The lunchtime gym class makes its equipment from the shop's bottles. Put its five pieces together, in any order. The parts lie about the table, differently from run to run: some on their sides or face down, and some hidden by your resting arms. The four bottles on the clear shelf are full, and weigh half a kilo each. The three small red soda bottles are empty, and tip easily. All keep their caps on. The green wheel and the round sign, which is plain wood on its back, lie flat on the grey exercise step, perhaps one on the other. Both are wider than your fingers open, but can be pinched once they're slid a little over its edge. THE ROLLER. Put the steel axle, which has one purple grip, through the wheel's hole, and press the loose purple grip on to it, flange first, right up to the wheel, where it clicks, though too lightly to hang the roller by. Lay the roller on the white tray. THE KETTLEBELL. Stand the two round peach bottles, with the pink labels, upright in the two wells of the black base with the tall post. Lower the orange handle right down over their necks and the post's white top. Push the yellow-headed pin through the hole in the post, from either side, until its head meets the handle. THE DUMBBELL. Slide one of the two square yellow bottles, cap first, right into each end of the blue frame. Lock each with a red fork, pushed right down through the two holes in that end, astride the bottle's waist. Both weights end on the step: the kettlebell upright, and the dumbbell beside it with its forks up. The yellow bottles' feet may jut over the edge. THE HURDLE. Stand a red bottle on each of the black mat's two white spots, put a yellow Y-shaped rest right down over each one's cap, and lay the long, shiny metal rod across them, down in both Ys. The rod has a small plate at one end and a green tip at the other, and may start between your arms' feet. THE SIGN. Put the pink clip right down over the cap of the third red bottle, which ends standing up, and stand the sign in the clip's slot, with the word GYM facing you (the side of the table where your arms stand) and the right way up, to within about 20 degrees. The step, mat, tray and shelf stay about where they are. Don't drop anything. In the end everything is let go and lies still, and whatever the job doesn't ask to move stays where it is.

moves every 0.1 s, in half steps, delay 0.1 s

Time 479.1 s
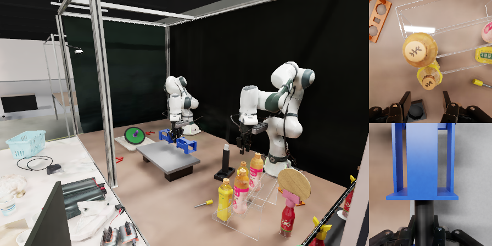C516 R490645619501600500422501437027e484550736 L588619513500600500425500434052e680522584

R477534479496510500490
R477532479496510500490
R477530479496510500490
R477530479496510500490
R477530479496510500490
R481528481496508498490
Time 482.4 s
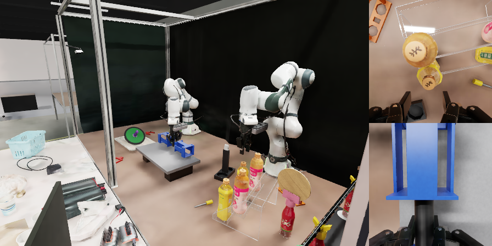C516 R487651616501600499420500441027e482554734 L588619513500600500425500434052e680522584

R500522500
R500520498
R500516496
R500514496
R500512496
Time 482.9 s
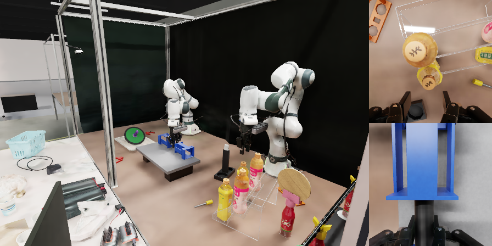C516 R487654617501600500420501441027e481556734 L588619513500600500425500434052e680522584

R500514496
R498514496
R498512496
R498510496
R498506498
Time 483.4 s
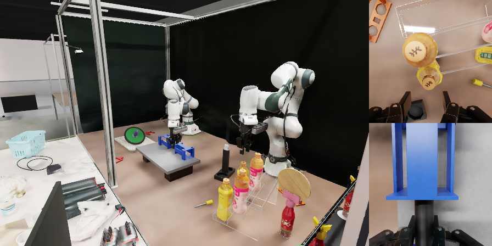C516 R488656616501600500420501440027e481556733 L588619513500600500425500434052e680522584

R498506498
R496504498
R496504500
R496504500
R496504500
R496504500
R496504500
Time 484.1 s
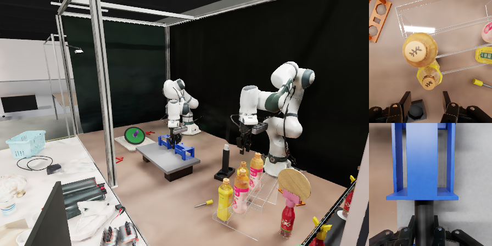C516 R488656616502600499420501441027e481557733 L588619513500600500425500434052e680522584

R496502500
hold
R498502502
R498502504
R498502504
R498502504 L500522500
R498502504 L500542500
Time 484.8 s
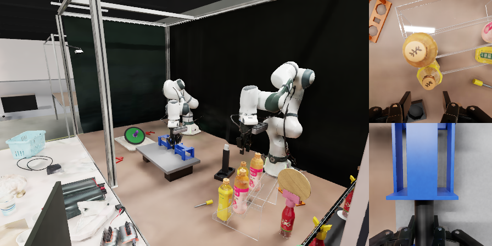C516 R487656616502600498419500441027e481557733 L588619513500600500425500434052e680522584

R498502504 L500562500
R498502504 L500570498
R498502504 L498558496
R498502504 L498552494
R498502504 L498542492
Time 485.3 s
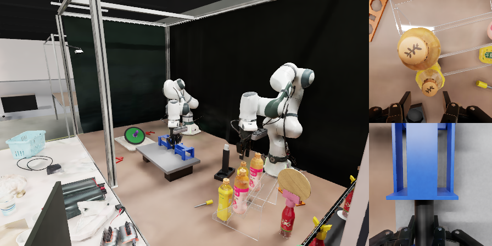C516 R487656616501600498419499441027e481556733 L588628513499600499424499435052e679521583

R498502504 L498538492
R498502504 L498534492
R498502504 L498532492
L498530492
L500526492
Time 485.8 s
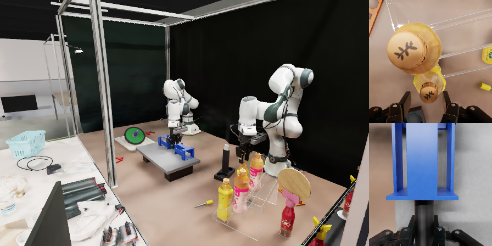C516 R487656616500600498419499441027e481556733 L588634513499600499424499435052e677521581

L500524492
L500524492
L500520492
L500516492
L498512492
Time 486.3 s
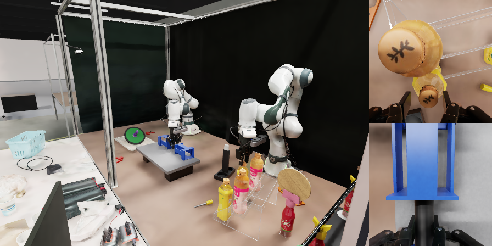C516 R487656616500600498419499441027e481556733 L588636513499600499424499435052e675521581

L498510492
L498508494
L498506494
L498506494
L498504494
L498504494
L500504494
L500504494
L500504494
L498504494
L498504494
L498504494
L498504496
L498504496
L498502496500500500460
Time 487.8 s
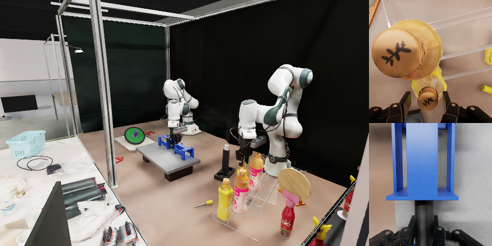C516 R487656616500600498419499441027e481556733 L588638513500600500425499434052e675521580

L498502496500500500460
L498500496500500500460
L500500496500500500463
L500500498500500498470
L500500498500500498470
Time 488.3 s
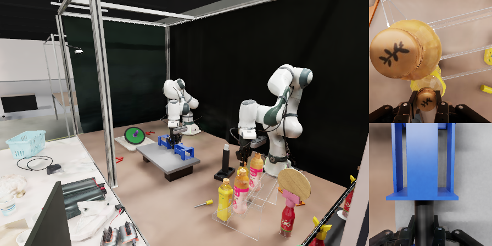C516 R487656616500600498419499441027e481556734 L588638513499600499425499434030e674520580

L500500498500500498470
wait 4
L500494498
L500488498
L500478498
L500466498
L500444498
L498424498
L498402498
L500386500
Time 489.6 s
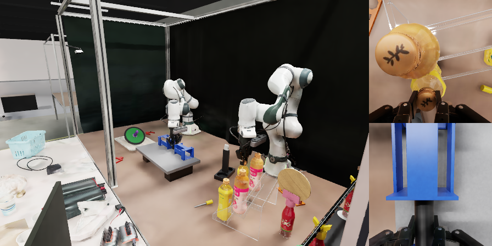C516 R487656616500600498419499441027e481556734 L588635512501600500425501434030e675521580

L502388504
L502394508
L505418512496500506490
L505440514
L507456516
